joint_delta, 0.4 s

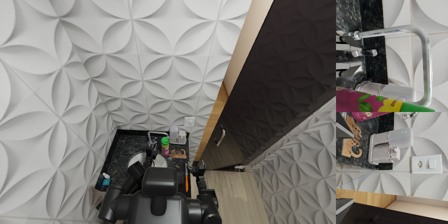R joints 44 -7 -6 -147 -9 26 5, 357 -232 123, 96 12 -26, 13 -99 -1, 107. L joints 6 25 -27 -129 28 33 35, 469 106 108, 95 -13 -29, -14 -99 -1, 23. Camera -55 -49 1187, 65 4 -76, 6 -100 -1

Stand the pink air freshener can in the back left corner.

L602546474416451437525540
